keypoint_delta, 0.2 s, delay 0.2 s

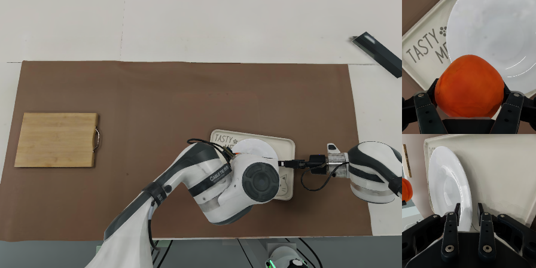R 349 723 -16, -79 61 2, 61 79 0, 31. L 146 645 -9, 9 99 9, 67 0 -74, 71. Camera 757, 2 99 15, 100 -2 0

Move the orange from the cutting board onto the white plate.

R555429494507514500519515497 L588519491472500522536501470
